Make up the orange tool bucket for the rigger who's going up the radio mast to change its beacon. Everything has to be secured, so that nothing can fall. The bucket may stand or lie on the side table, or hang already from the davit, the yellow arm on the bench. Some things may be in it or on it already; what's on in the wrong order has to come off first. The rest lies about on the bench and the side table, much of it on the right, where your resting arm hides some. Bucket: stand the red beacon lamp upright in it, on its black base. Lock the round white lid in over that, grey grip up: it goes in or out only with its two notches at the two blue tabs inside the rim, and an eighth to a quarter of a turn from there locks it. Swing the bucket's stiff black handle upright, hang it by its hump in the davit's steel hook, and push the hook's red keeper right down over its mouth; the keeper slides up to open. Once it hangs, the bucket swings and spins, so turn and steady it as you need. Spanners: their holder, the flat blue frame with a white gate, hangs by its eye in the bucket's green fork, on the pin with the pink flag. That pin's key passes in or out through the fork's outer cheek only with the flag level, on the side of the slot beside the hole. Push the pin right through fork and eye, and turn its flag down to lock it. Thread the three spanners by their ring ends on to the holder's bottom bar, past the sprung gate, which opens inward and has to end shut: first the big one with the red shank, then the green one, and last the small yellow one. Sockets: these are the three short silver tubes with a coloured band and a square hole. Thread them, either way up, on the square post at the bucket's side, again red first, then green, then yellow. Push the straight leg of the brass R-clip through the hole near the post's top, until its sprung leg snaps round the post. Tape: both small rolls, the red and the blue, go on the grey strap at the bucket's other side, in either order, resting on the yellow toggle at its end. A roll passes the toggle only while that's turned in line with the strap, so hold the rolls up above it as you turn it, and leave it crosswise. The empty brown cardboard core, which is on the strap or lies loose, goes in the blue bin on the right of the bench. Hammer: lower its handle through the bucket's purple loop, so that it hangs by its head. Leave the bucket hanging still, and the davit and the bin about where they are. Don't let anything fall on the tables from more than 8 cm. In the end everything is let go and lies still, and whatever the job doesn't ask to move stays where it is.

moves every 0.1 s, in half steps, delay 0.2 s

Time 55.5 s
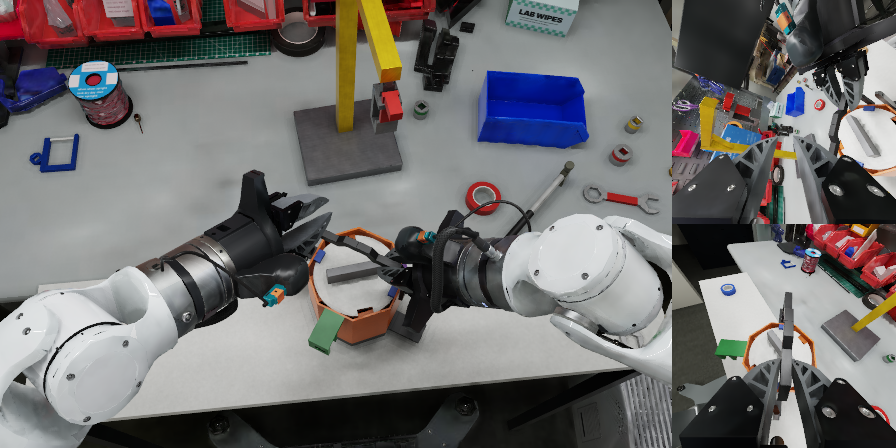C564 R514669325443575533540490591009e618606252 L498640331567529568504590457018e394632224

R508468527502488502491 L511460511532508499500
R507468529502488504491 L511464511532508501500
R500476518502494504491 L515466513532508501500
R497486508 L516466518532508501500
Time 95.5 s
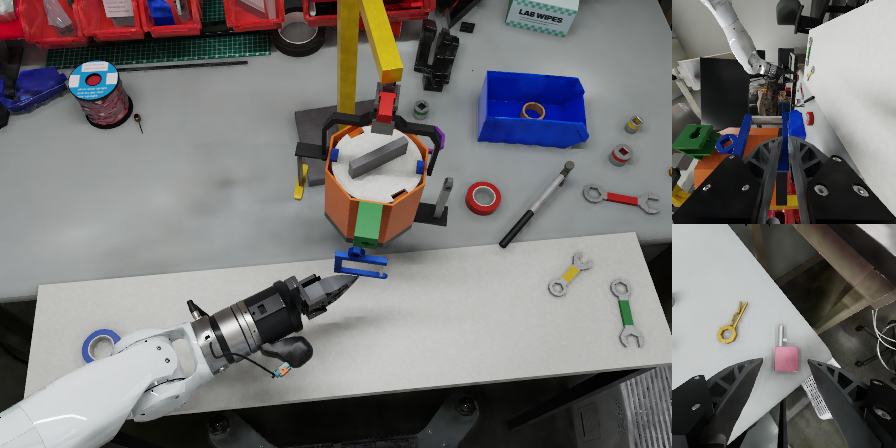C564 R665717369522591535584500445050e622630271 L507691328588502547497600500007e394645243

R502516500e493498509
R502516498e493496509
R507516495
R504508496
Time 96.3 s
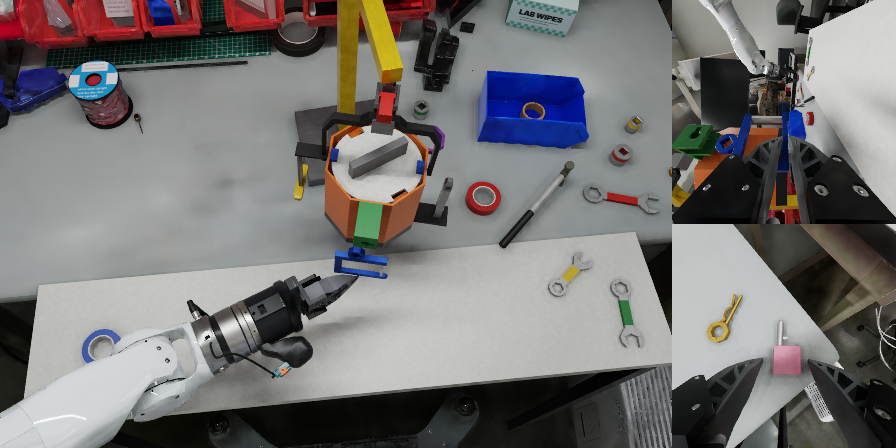C564 R665720369523591535584500445050e622629270 L507691328588502547497600500007e394645243

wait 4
R500468500506502497500
R500436500513502491500
R493450505505478486500
R489482507493456483500
R494500499482440476500
R498500498477426468500
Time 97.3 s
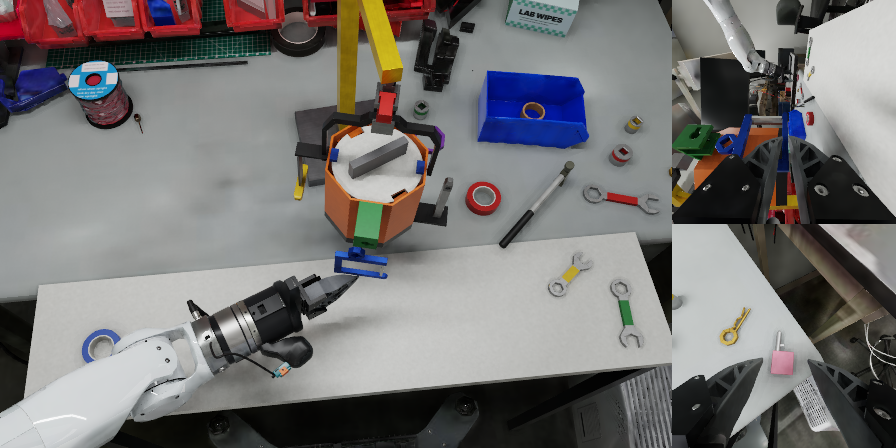C564 R665713369526588540593488466050e623626267 L507691328588502547497600500007e394645243

R500500498477422466500
R500500496477422466500
R503500494475424466500
R502500496475424466500
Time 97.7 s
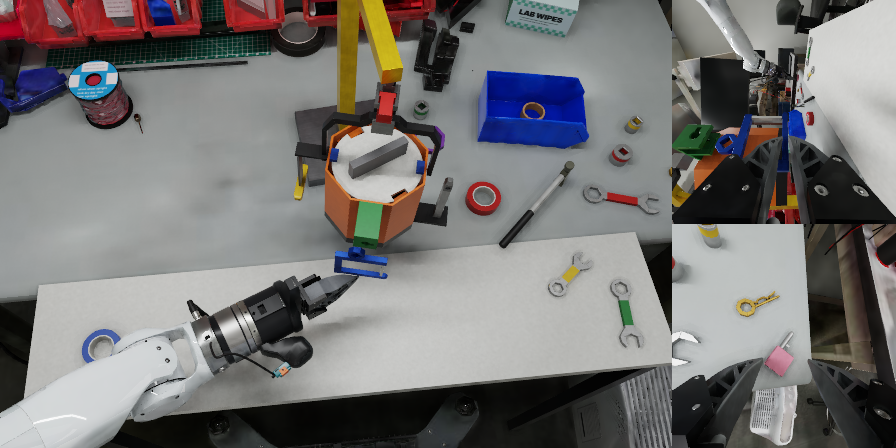C564 R664713369525588540589463526050e619622270 L507691328588502547497600500007e394645243

R504500496477422464500e487490511
R505502494477422464500e493494507
R498502498480438474500
R498502498484450478500
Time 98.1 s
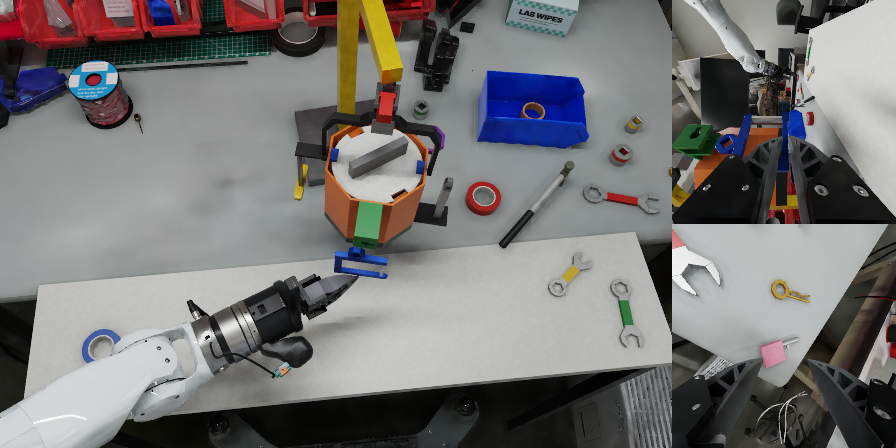C564 R665713369525588540548453574050e616619273 L507691328588502547497600500007e394645243

R502502498482438472500
R502502498477426466500
R502502498477422464500
R502500498477422466500e491496507
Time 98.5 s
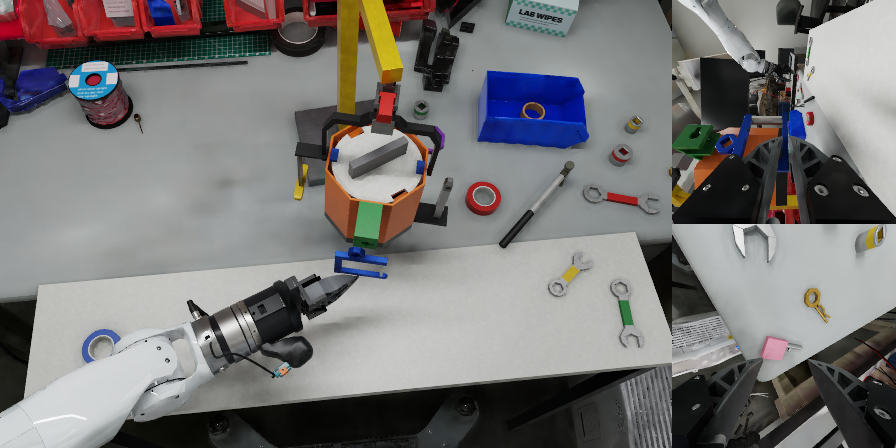C564 R665713369525589539503459591050e614618275 L507691328588502547497600500007e394645243

R501504494475424466500e493498507
R496502502477422468500
R496502500477422468500
R500502496477424466500
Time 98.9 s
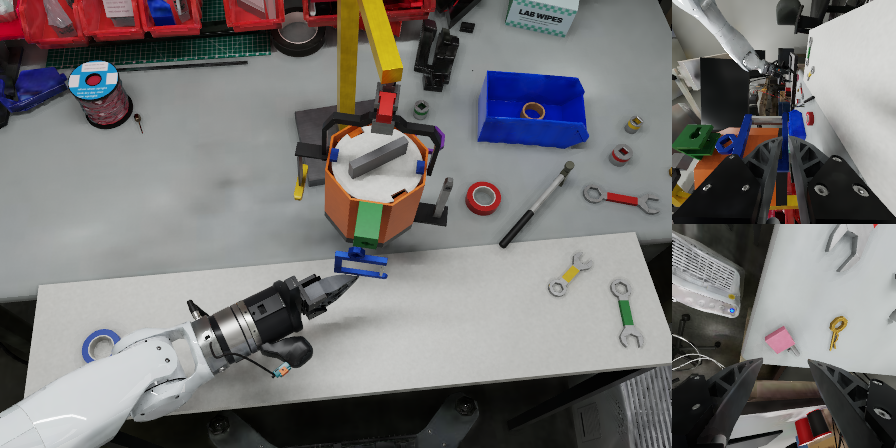C564 R665713369526588539440483578050e611617277 L507691328588502547497600500007e394645243

R498516496481456486500
R496528496486490505500
R504524498489500507500
R502520500491500505500
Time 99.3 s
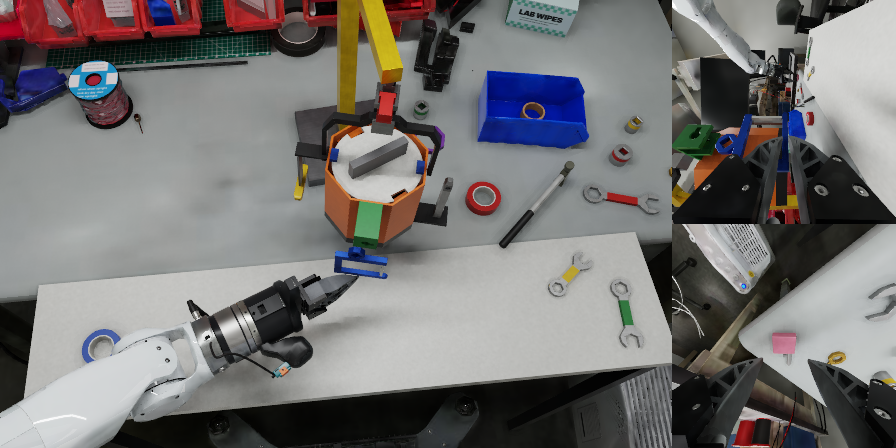C564 R665715368523591535416500555050e608619281 L507691328588502547497600500007e394645243

R502514500494500503500
R500514500
R498514502
R496516502498500502500
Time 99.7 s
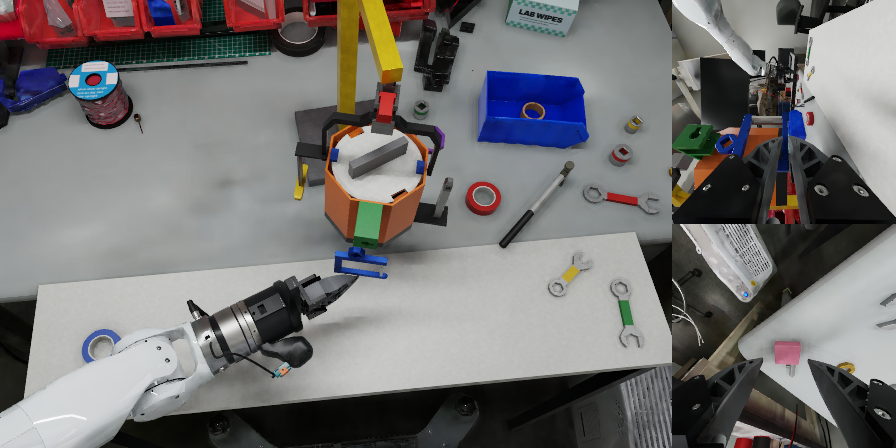C564 R665718368521593531416501555050e608625284 L507691328588502547497600500007e394645243

R496516500
R498510502
R498504502
hold
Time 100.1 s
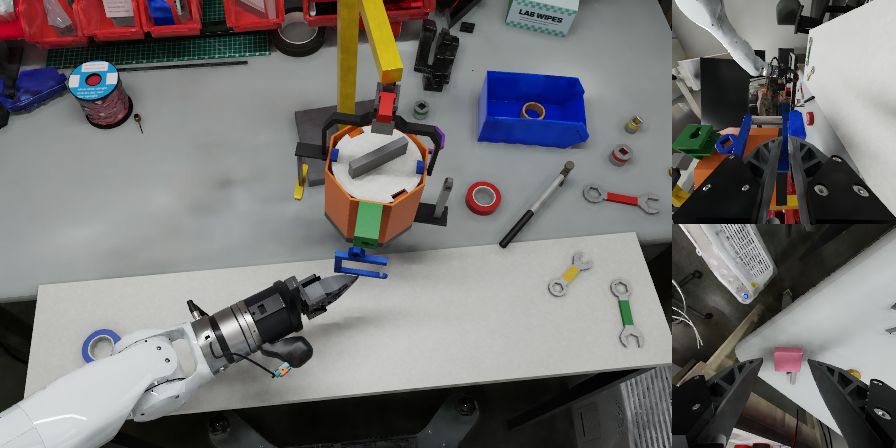C564 R665721368521593529416501555050e608627285 L507691328588502547497600500007e394645243

hold
hold
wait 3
R498500500500500502460
R500500500500500502460
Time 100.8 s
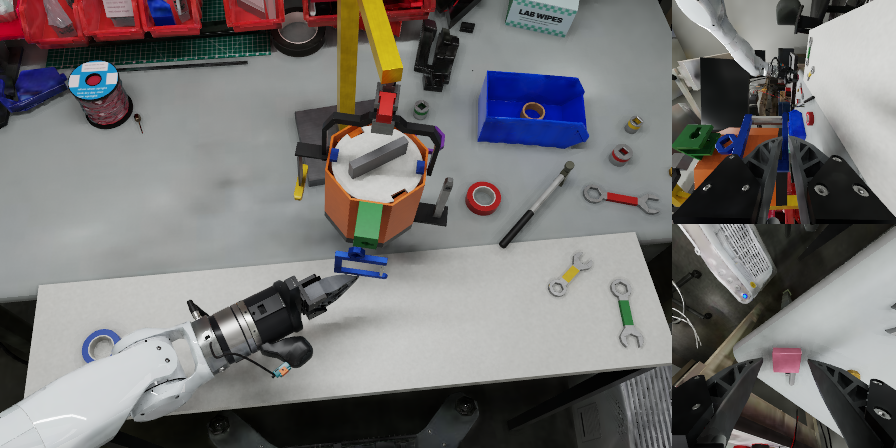C564 R665721368520593530416501555050e608627285 L507691328588502547497600500007e394645243

R502500500500500500465
R502500498500500500470
R500500498500500500470
R500500500500500500470
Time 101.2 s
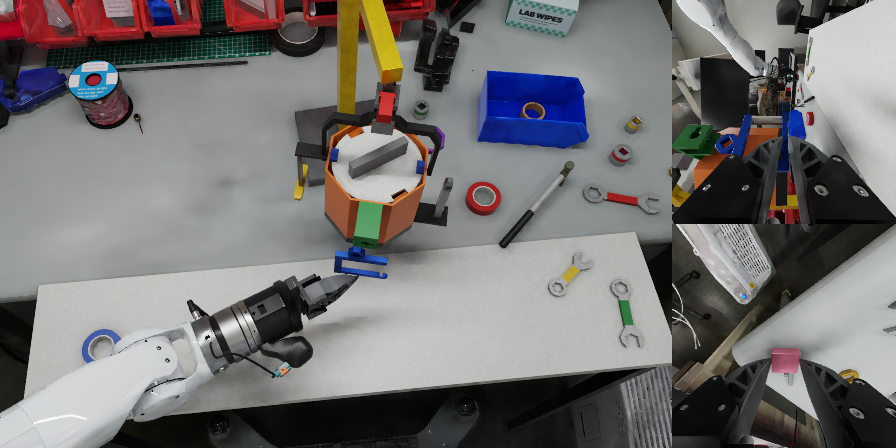C564 R665721368520593530416500555030e608627285 L507691328588502547497600500007e394645243

R500476500
R500452500
R482440494
R465442487500496498490
R455450484
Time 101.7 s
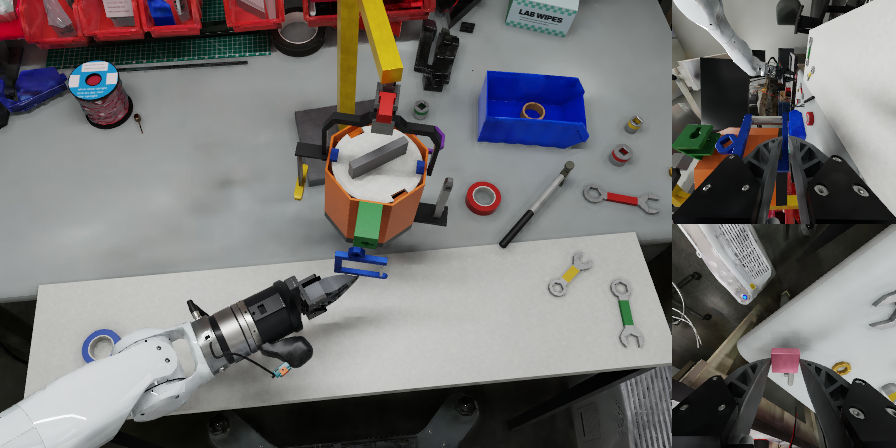C564 R664714368520593529416501555030e608622283 L507691328588502547497600500007e394645243

R449462481502496500490
R440472477502496502490
R430476472500494502490
R456484480
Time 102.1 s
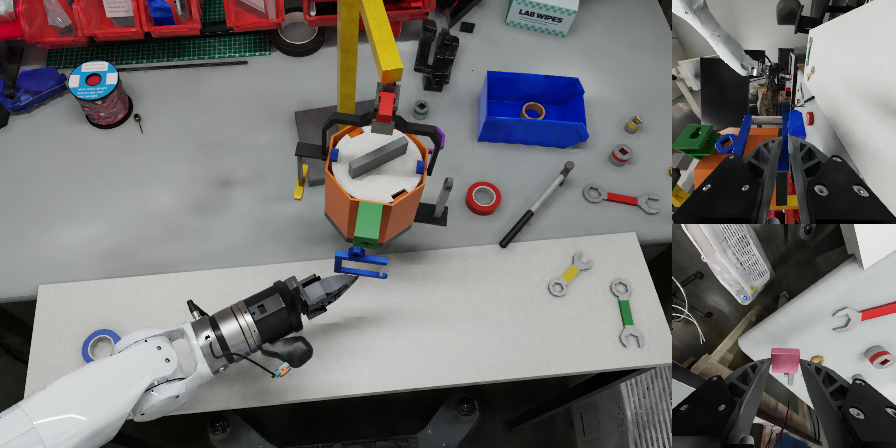C564 R652706363518593531414500552030e605609276 L507691328588502547497600500007e394645243

R456486480
R446482473500496500490
R432476474500494500490
R458484480
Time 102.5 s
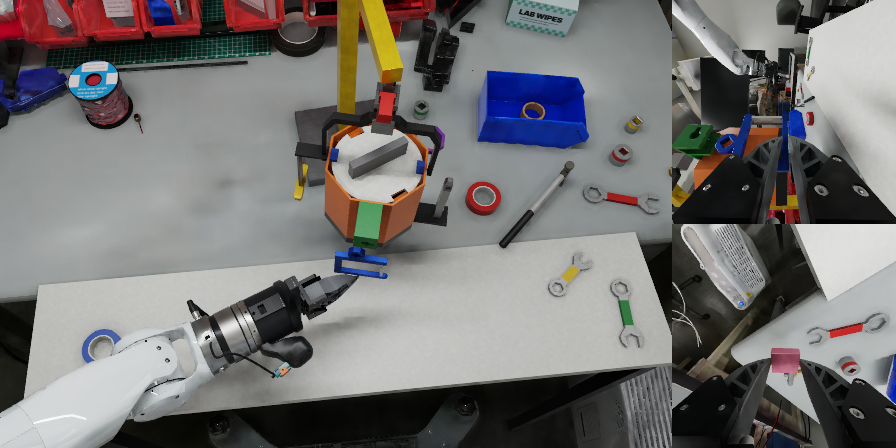C564 R642703360518593531413500549030e603602271 L507691328588502547497600500007e394645243

R458486480500496500490
R446484475500496500490
R434478472500494502490
R458484480
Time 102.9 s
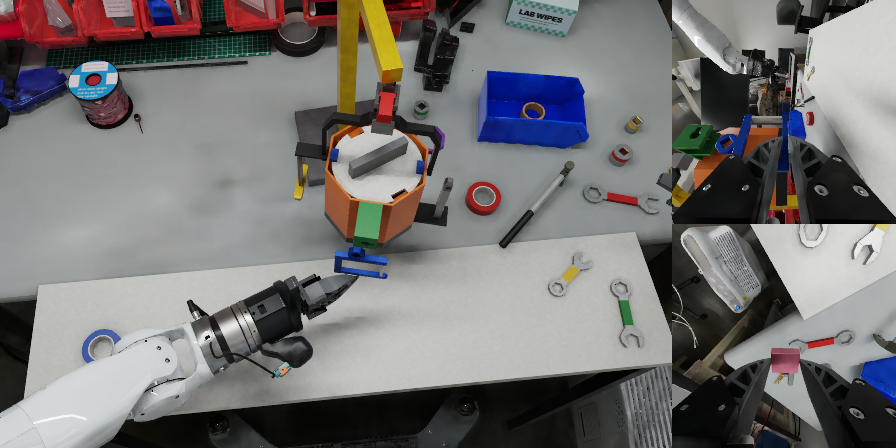C564 R632700355517593532412500547030e599595266 L507691328588502547497600500007e394645243

R458484480500498500490
R446482475500496498490
R434480474500494500490
R455486482
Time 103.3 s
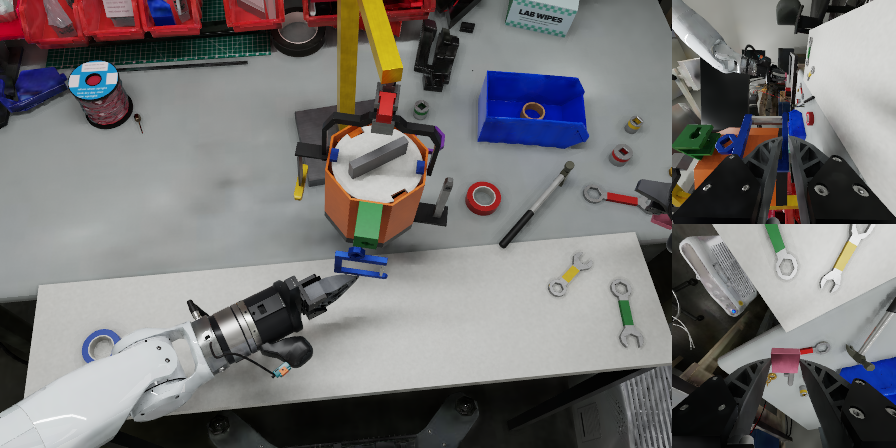C564 R621696351516593532411500545030e595590261 L507691328588502547498600500007e394645243

R457484482500496500490
R446482477500496498490
R434478474500494498490
R455486482
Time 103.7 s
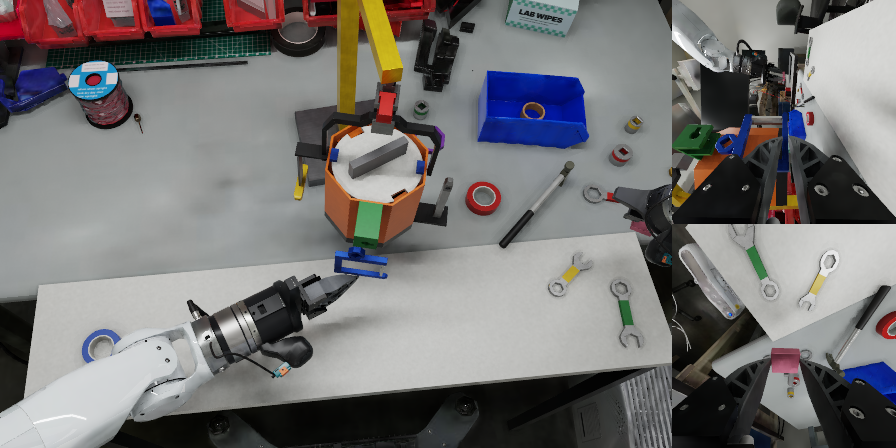C564 R609692346514594532409499542030e589585255 L507691328588502547498600500007e394645243

R457484482500496500490
R444482475500496500490
R434478474500494500490
R457486482
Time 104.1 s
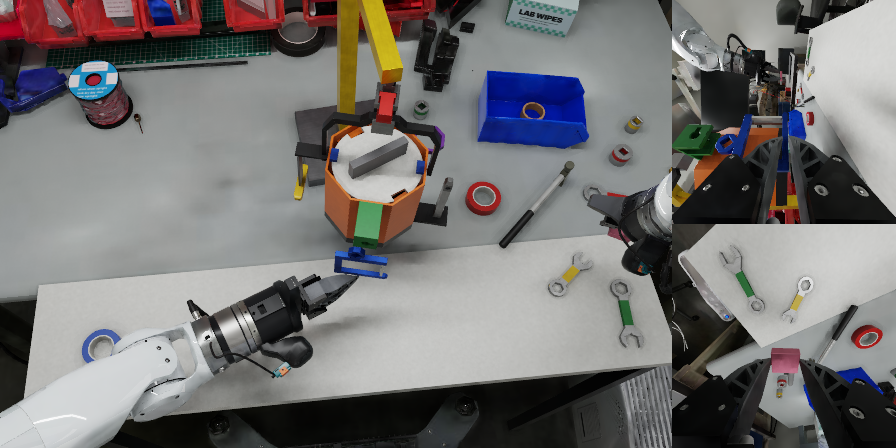C564 R598689342513594532408499540030e584582250 L507691328588502547498600500007e394645243

R459486482500496500490
R446482475500496500490
R434478472502494498490
R457486482
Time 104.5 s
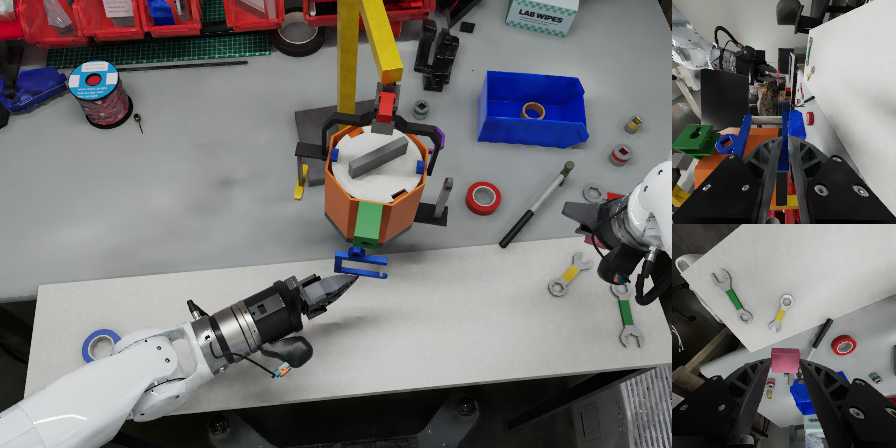C564 R589686338512594533407499538030e580580246 L507691328588502547498600500007e394645243

R457486482500496500490
R446482475500496500490
R436478472500494498490
R459486482
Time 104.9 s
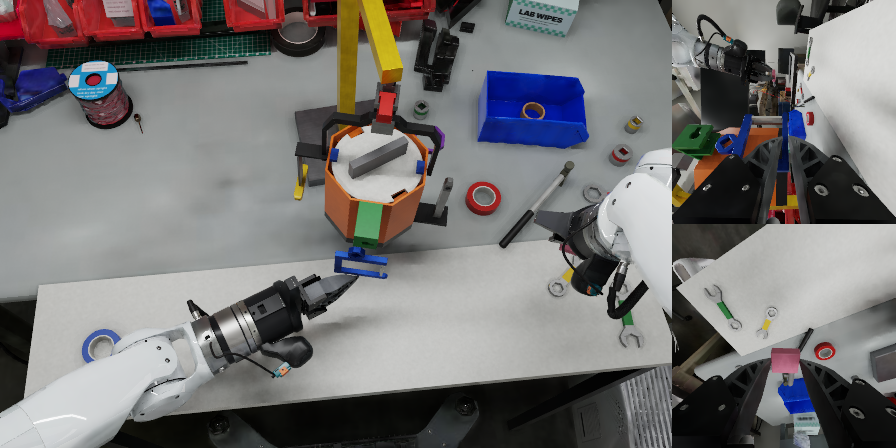C564 R579683334511594534406498535030e574578241 L507691328588502547498600500007e394645243

R459486482500494498490 L502498502
R446482475 L506496505
R436478474500494500490 L507494507
R461486484 L506498505
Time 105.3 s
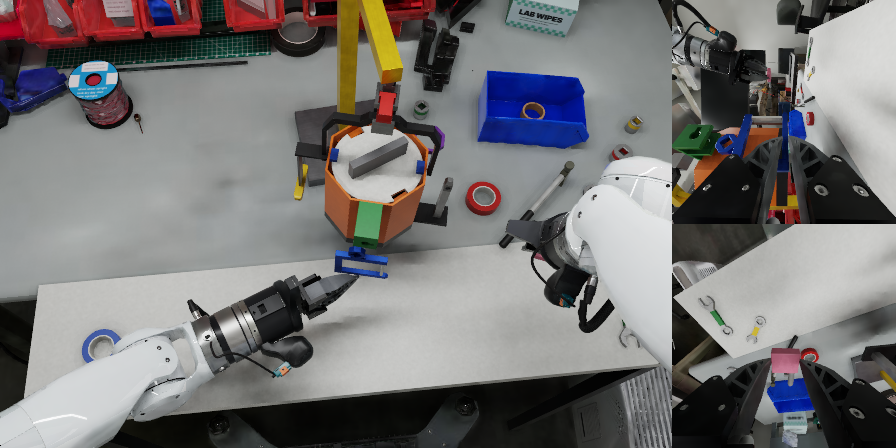C564 R568680330510594533405499532030e568577235 L507690329588502547498600500007e395644243

R461486482502496498490 L505496507
R446482475500496498490 L507492509498498502494
R436478472500494498490 L509488509
R461486484e496502480 L508490503
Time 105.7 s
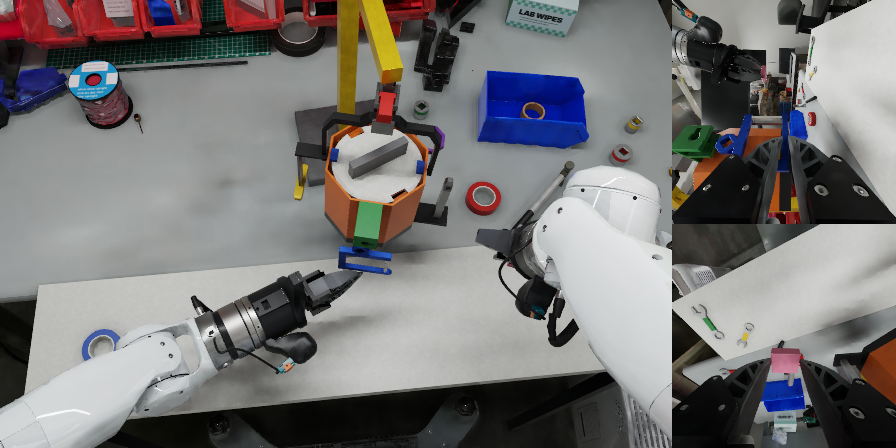C564 R557676325509594534404498530030e563577230 L508689330588503548497600499007e395644244

R461486484502496498490e500502482 L504490500
R444482477500494500490 L502486500
R436478474500492500490 L500482500
R459484486 L500488500
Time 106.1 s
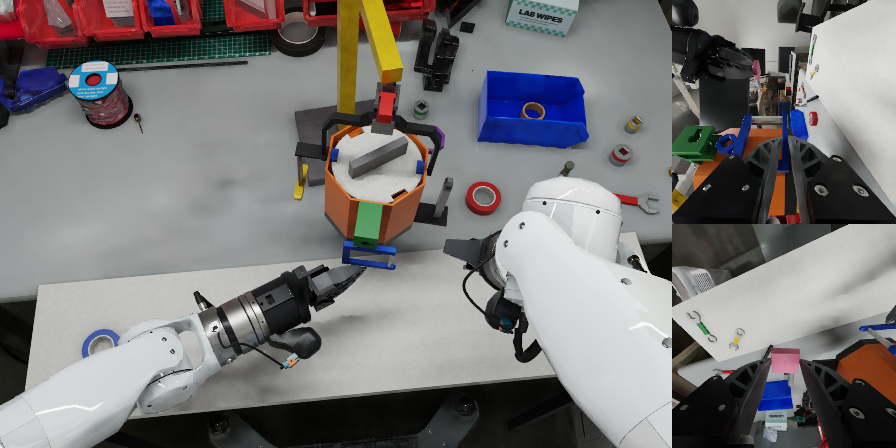C564 R547673321508594534404499527030e560577225 L510687330588503548497600499007e395643244

R461484484 L500488500
R446480477502496498490 L500486500
R438476478502494498490e497502484 L500482500
R459484486e512500497 L500488500
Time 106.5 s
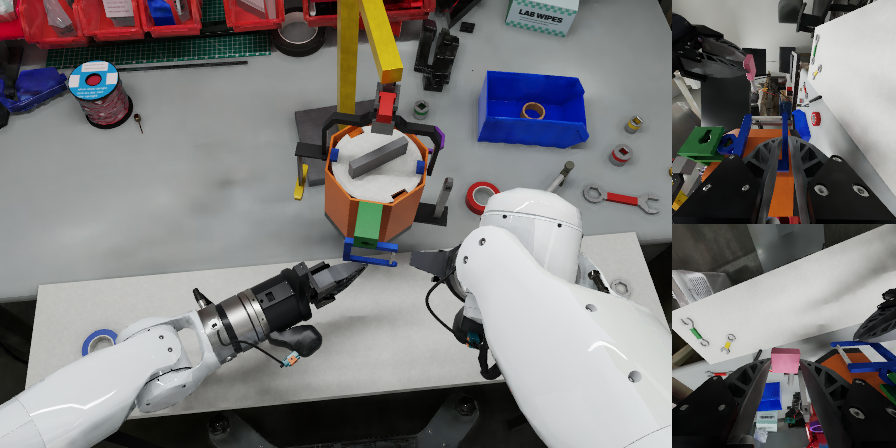C564 R535670316507594534403498524030e556578221 L510684330588503548497600499007e395643243

R455484484502494500490 L500490502
R444482477 L500490504
R436478476502494498490 L500488504
R459484486e504500502 L500492502
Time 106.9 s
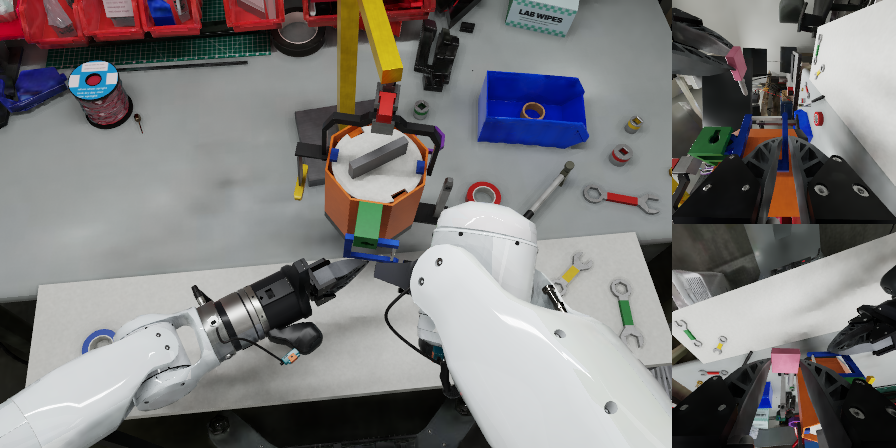C564 R525667312506594534402498522030e555578219 L510682331588503548497600499007e394643242

R461484486500496500490e509498507
R451486482498496502490
R453486486502494500490
R465488489
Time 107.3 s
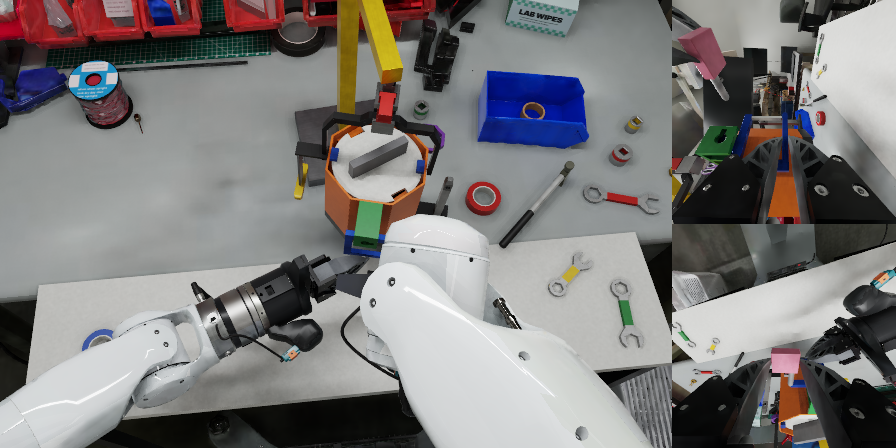C564 R515663308504594535402498518030e553579218 L510681331588503548497600499007e394642242

R473490490
R482498502e501496516
R491506513e504494526
R493510511498498500490
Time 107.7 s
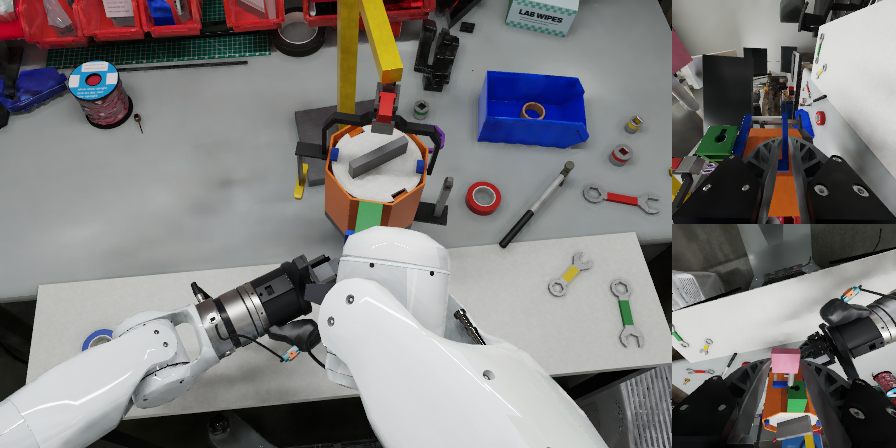C564 R510662307504593536402498517030e551579219 L510681331588503548497600499007e394642242

R495508512
R495508512
R497508512
R497508512
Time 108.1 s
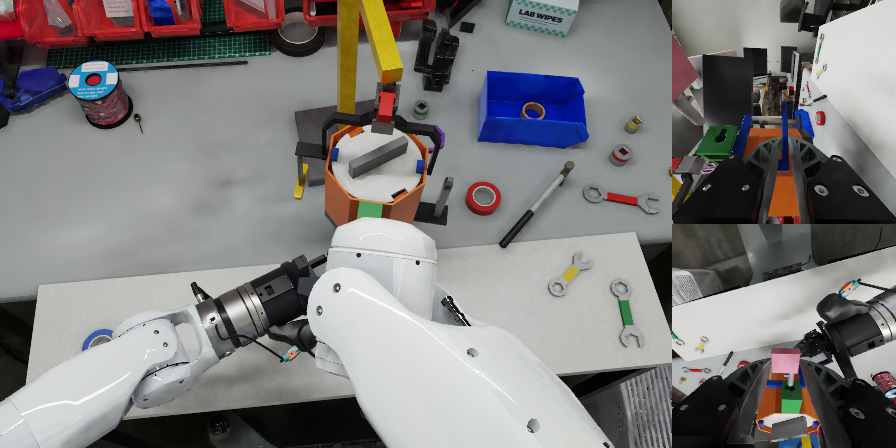C564 R508664310504594535401498516030e551578222 L510681331588503548497600499007e394642242

R499504508
R502502504e509498511
R504500504e509498509
R500500500
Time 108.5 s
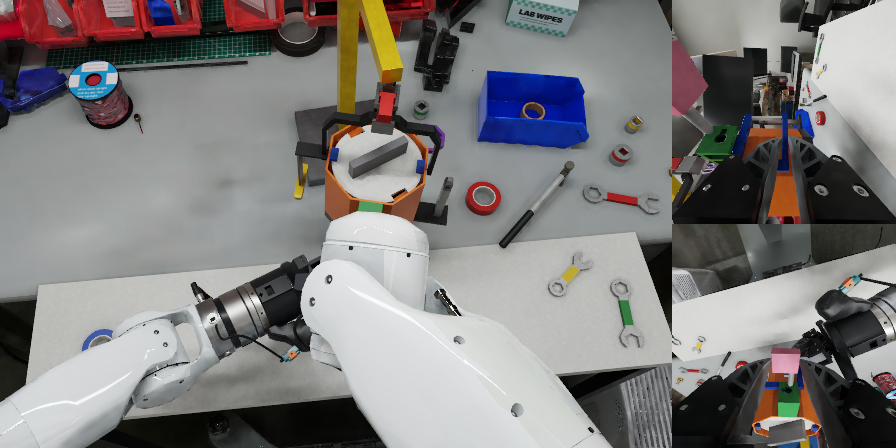C564 R508665311504593535401498516030e550578224 L510681331588503548497600499007e394642242

hold
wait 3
R504500504500498500490 L498500502502500500494
R503500508498498502490 L498500504506500501494
R505502512498498504490 L498500504
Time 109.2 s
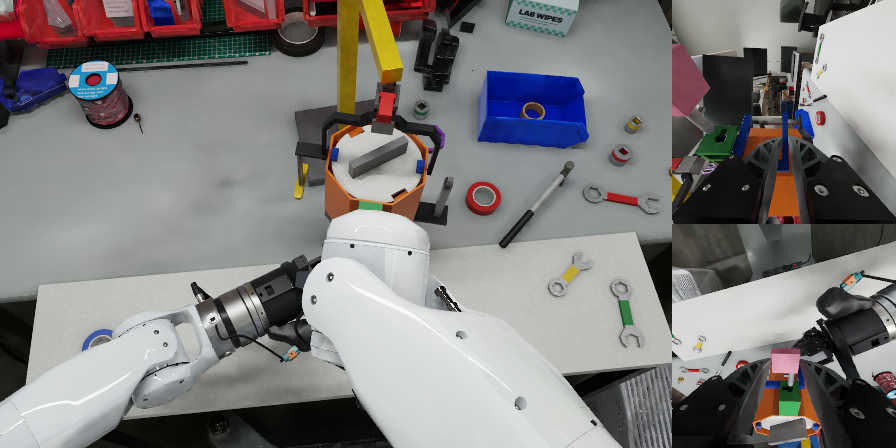C564 R508665312504594535401498515030e551578226 L510681331588503548497600500007e394642242

R505500514 L500504502
R503500506
hold
hold
